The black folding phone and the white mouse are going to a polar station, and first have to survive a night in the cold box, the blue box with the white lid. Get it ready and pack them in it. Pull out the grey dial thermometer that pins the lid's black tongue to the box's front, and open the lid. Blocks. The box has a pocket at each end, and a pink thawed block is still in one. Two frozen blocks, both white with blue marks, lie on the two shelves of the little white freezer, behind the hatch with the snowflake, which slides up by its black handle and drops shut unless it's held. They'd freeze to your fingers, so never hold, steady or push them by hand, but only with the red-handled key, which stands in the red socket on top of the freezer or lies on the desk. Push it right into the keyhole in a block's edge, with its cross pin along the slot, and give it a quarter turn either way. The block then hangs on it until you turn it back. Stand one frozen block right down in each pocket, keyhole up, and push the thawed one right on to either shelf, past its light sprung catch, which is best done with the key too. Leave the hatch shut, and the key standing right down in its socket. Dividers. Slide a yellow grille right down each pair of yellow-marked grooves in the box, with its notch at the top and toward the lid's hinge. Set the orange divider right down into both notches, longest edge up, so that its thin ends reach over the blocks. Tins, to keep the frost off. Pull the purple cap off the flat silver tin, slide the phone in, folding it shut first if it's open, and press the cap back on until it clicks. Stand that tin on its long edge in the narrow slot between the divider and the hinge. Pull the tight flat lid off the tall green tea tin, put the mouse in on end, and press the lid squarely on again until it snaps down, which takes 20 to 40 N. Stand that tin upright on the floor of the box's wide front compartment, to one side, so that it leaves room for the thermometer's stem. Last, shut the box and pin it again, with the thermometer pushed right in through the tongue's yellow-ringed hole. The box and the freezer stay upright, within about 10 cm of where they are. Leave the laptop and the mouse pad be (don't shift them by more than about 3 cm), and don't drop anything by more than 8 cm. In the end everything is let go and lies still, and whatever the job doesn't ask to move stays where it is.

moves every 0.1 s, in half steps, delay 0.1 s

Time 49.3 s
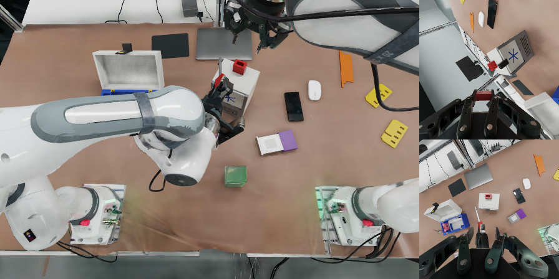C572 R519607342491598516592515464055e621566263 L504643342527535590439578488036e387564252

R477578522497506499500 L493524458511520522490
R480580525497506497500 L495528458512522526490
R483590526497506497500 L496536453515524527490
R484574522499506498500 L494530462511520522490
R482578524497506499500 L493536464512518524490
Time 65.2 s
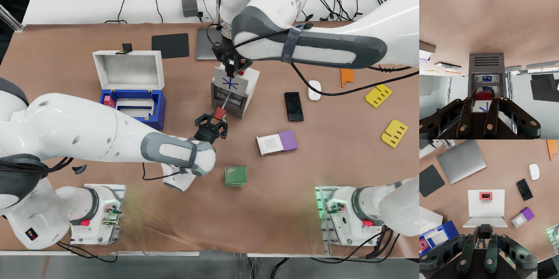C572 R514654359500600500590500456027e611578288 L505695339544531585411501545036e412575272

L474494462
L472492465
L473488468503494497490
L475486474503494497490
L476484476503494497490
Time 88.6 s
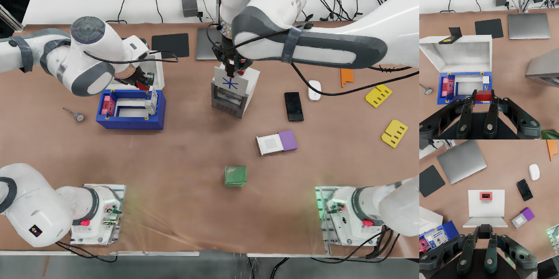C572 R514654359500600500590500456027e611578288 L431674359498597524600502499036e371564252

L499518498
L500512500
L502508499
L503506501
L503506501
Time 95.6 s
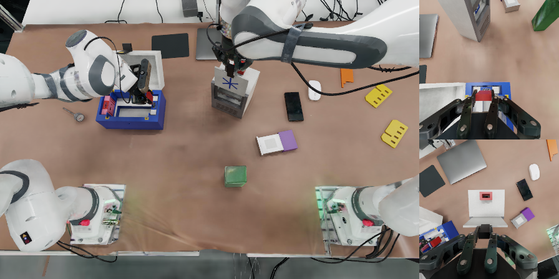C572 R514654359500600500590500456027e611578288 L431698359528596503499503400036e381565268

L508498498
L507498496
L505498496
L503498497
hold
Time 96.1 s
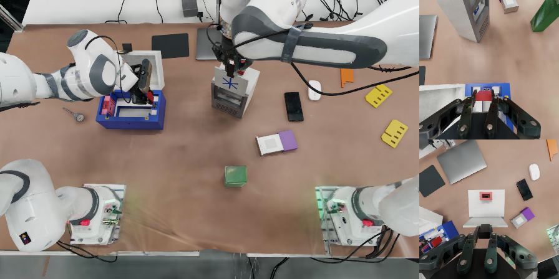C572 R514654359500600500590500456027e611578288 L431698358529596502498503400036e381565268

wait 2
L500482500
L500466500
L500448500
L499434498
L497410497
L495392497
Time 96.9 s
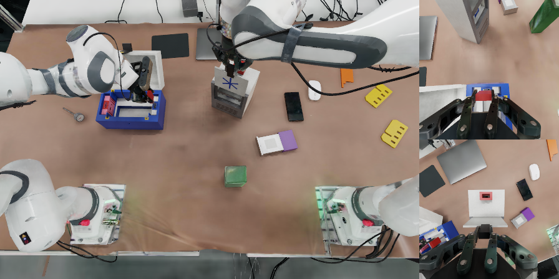C572 R514654359500600500590500456027e611578288 L432694359528596501498502400036e379565266

L472378496
L451374496
L422404497
L403438497
L392470496
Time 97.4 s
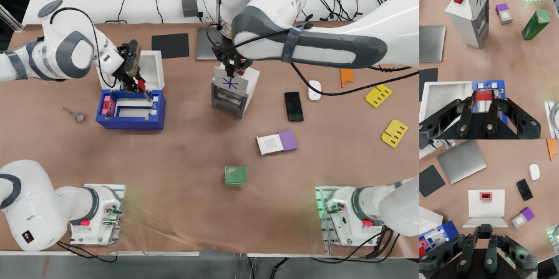C572 R514654359500600500590500456027e611578288 L427676360530595501498501400036e367564259

L416488493
L417496490
L413498489
L400496489
L417492490
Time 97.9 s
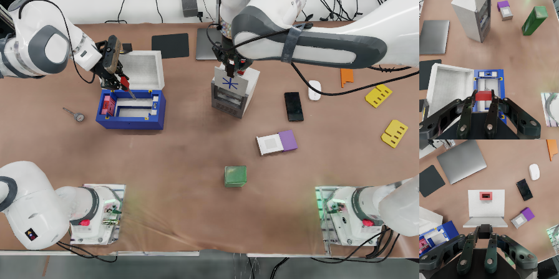C572 R514654359500600500590500456027e611578288 L412674361530596501500501400036e361565255

L417490488e471506459
L412490487e472506458
L400492489
L421492489
L419492487
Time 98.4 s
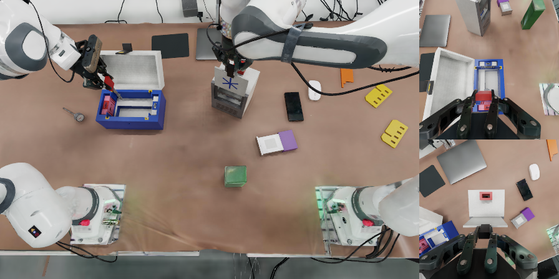C572 R514654359500600500590500456027e611578288 L397674361530595501500501400036e358565252

L415490489
L409490490
L420490491
L435502493
L452512494
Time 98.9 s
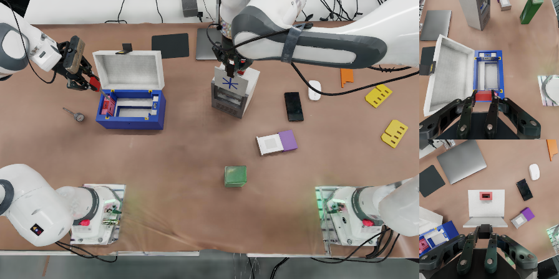C572 R514654359500600500590500456027e611578288 L384674361531595501500501400036e356566249

L461520495
L467524495
L469528495502502506490
L472528498502502506490
L475528501504502505490
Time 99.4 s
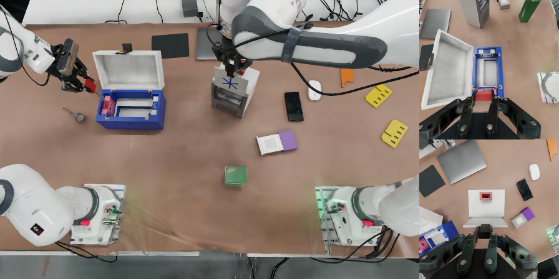C572 R514654359500600500590500456027e611578288 L379676360532595501500501400036e355566249

L476528503504502505490
L478528505504502505490
L482524503504500505490
L489520505
L493514504
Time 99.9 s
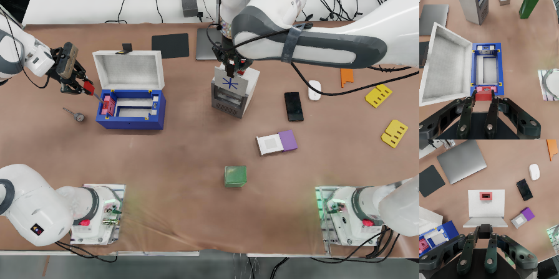C572 R514654359500600500590500456027e611578288 L376680360531595500499500400036e355566251

L495512504
L495510504
L495510504
L494508502
L494506502
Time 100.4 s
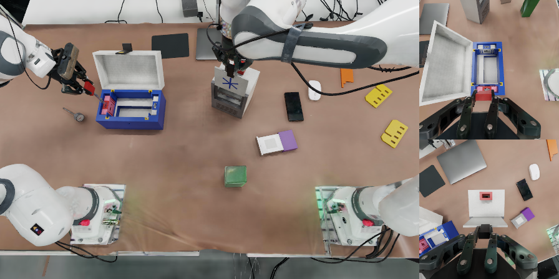C572 R514654359500600500590500456027e611578288 L376681360530595501500502400036e356566251

L496502499
L496500499
hold
hold
hold
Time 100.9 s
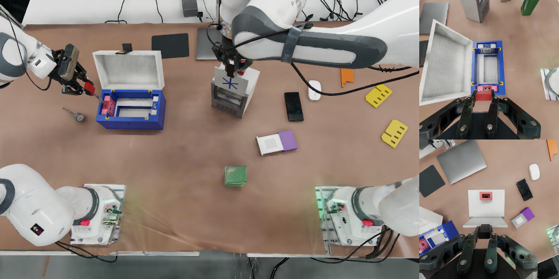C572 R514654359500600500590500456027e611578288 L375681360529596502499502400036e356566251

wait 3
L500504500
L500510500
L499516498502500499490
L501520497
L501516497
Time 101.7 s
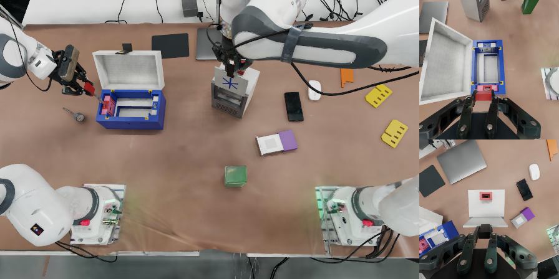C572 R514654359500600500590500456027e611578288 L375682360529596502499503400036e356566251

L502510499
L501506502
L501504502
L501504502
L501504502
L501504502
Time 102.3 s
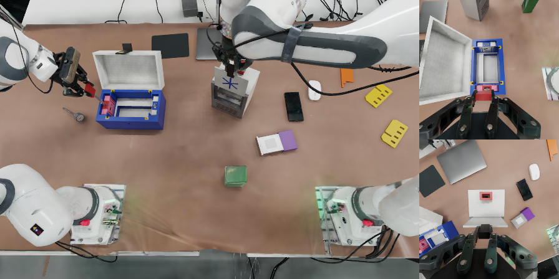C572 R514654359500600500590500456027e611578288 L375683360529596503499503400036e355566251

hold
hold
hold
L504498501
L504498501
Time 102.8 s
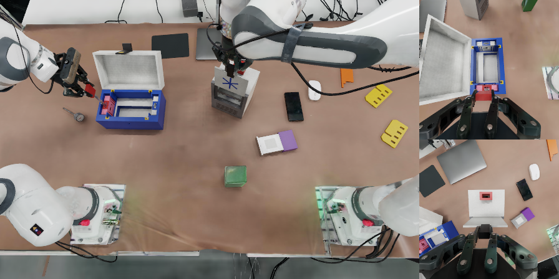C572 R514654359500600500590500456027e611578288 L374684360528596502498503400036e356566252

L503498501
hold
L503504501
L501508502
L500514500
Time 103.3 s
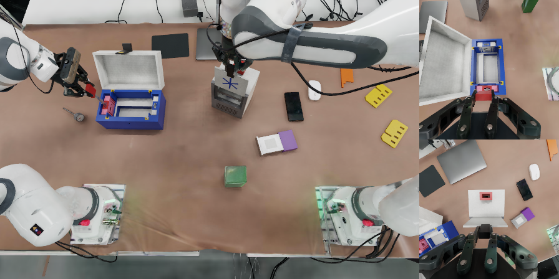C572 R514654359500600500590500456027e611578288 L375684360529596503499503400036e356566252

L500518500
L499522498
L499522498
L499516498
L499510498
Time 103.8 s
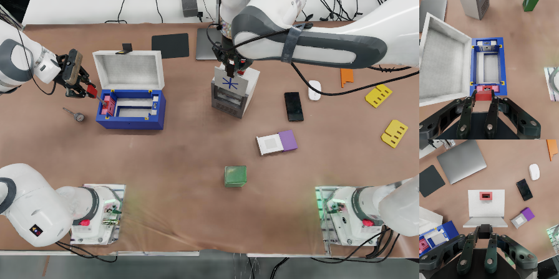C572 R514654359500600500590500456027e611578288 L375687360529596503499503400036e357566254

L499506498
L499504498
hold
hold
L501518497
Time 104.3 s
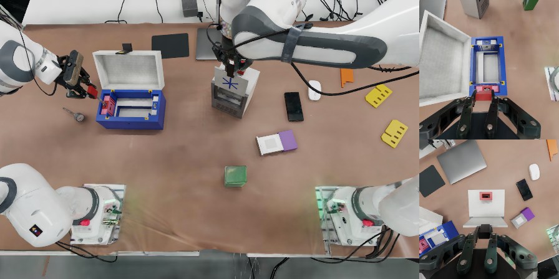C572 R514654359500600500590500456027e611578288 L375688360529596503499503400036e358565255

L501530497
L501540497
L499532498
L498528501
L499522503
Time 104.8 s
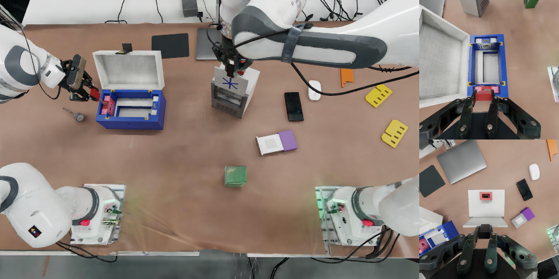C572 R514654359500600500590500456027e611578288 L375693360530595503499504400036e359565257

L498522501
L500522500
L499522498
L500522500
L500518500
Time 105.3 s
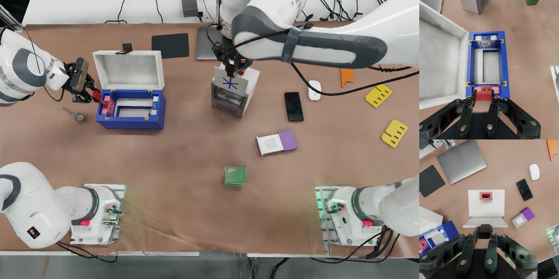C572 R514654359500600500590500456027e611578288 L375696360530595503499504400036e362565261

L500512500
L499506498
hold
hold
L500500500500484500490
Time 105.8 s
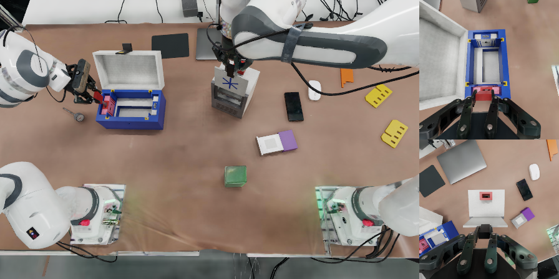C572 R514654359500600500590500456027e611578288 L375698360529596503499503400036e363565262

L500500500500466500490
L500498500500452500490
L501498496502446499490
L500498492503444501490
L500498492504444501490
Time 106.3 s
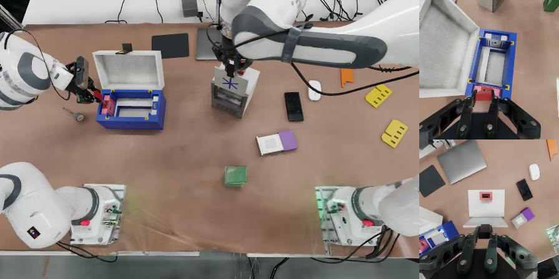C572 R514654359500600500590500456027e611578288 L375698361528596508521502402036e363565261

L500498492503444503490
L500498492503446503490
L500498492503446503490
L498498492501446504490
L498498492501446504490
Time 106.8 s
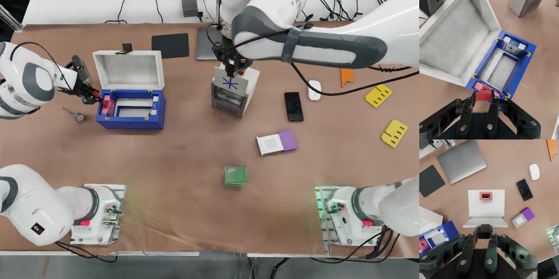C572 R514654359500600500590500456027e611578288 L375698361523596518554503416036e362565257

L498498492501446502490
L497498490501446502490
L497498490501444504490
L497498490501444504490
L497498490501444504490
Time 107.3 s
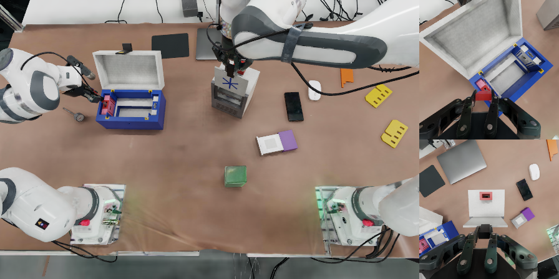C572 R514654359500600500590500456027e611578288 L375698362515596525580503440036e364564255

L497498490501446502490
L497498490501446502490
L495498491501446502490
L494498494501444502490
L494498494501444502490
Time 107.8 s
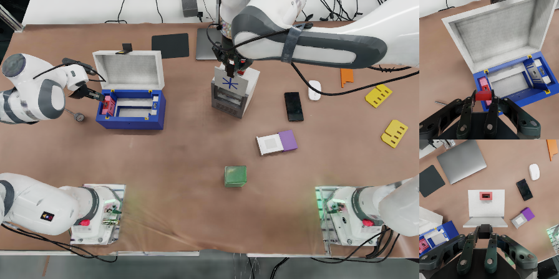C572 R514654359500600500590500456027e611578288 L375698361506596529596503471036e369564253

L494500495501444502490
L494500495501460504490
L495500497501478504490
L497500497501490502490
L495500497501494502490
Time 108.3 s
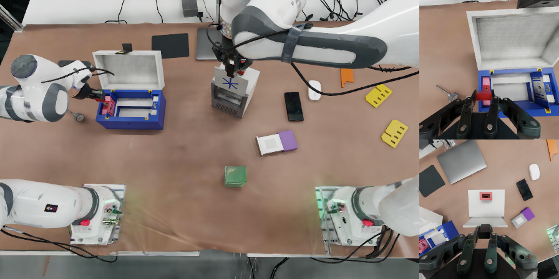C572 R514654359500600500590500456027e611578288 L375698361498596529600503497036e373564253

L497500497
L497500497
L497500497
L497500497
L495498497
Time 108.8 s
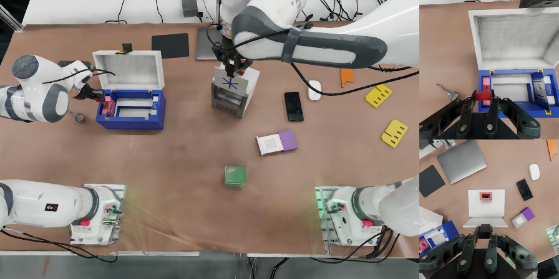C572 R514654359500600500590500456027e611578288 L375698361497596529600503499036e373564253

L495498497
L497498497
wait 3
L499460498
L499422498
L499384498
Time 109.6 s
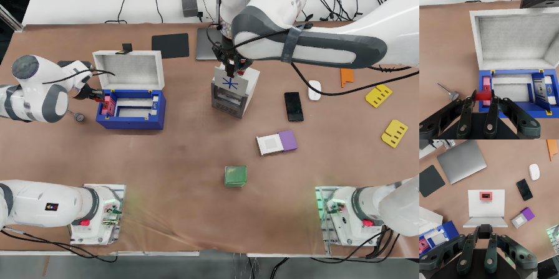C572 R514654359500600500590500456027e611578288 L374697360497596529600504499036e373564251

L502356499
L504340499
L504334501
L529362493495512504490
L556392485486520509490
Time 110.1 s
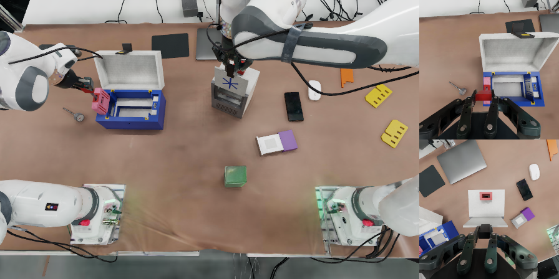C572 R514654359500600500590500456027e611578288 L374676359495596528600505500036e371566233

L566428484484524509490
L585450482483530512490
L592464480481534514490
L584468480481532514490
L588468479484534517490
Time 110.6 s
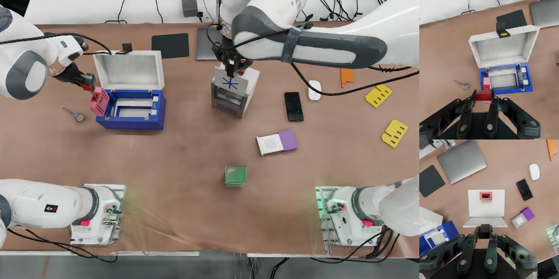C572 R514654359500600500590500456027e611578288 L384666354490597520598513487036e372567227

L592468480485538519490
L583470485486534517490
L588472481489536520490
L592472480491538524490
L577476485491532519490
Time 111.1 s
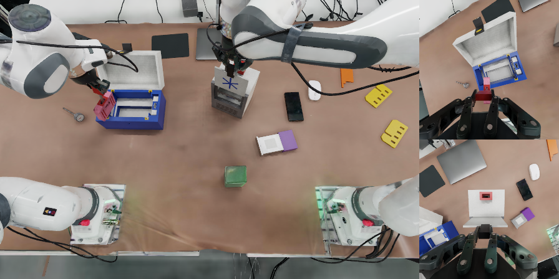C572 R514654359500600500590500456027e611578288 L396663348480596517592525468036e372567227

L585478482496534522490
L588478479500536527490
L595480475505538530490
L601480469508540533490
L597480470512540532490
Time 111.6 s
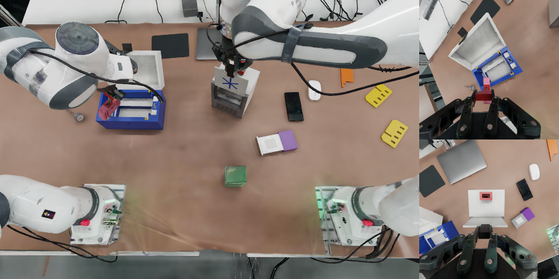C572 R514654359500600500590500456027e611578288 L408661343466591525577542451036e374568226

L591484470514538533490
L585488470518538532490
L578494469520536531490
L574498469522536529490
L573500471523536526490
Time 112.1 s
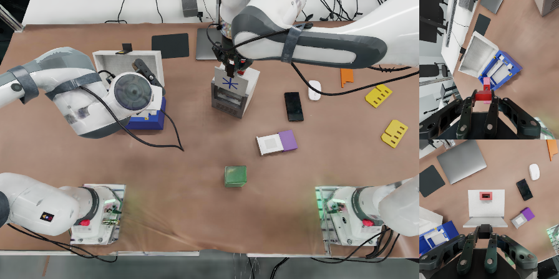C572 R514654359500600500590500456027e611578288 L422659339455577546551564443036e376568223

L571502474525538526490e507506483
L572504476526540523490e509508482
L570506476526540523490
L569504479527540521490
L567504481527540519490
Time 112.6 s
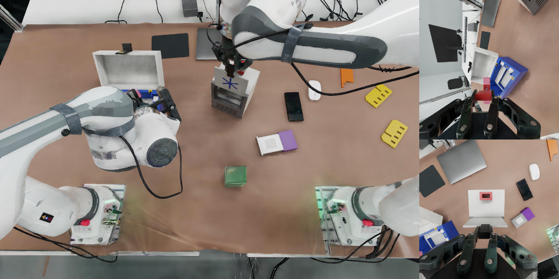C572 R514654359500600500590500456027e611578288 L433661334456557569525582448036e378570220

L568506483527542519490
L569510485526544517490
L569512487526544515490
L572516488524544511490
L574518488524546509490
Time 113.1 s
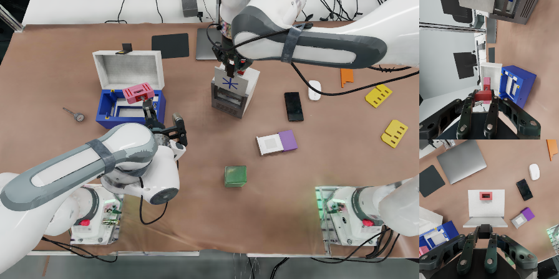C572 R514654359500600500590500456027e611578288 L443663332472537589500592462036e380571217

L577522486521548506490
L581526483520548502490
L585530482516548499490
L588532481515548495490
L593538477514548491490
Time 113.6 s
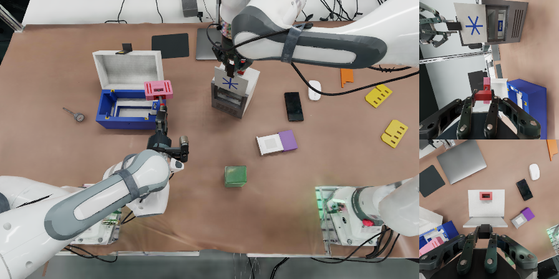C572 R514654359500600500590500456027e611578288 L455669330502521598486597479036e386573215

L597542474513548488490
L600546471510546484490e561476590
L601546469509544482490e566470620
L582532475505532484490
L584532474502530480490
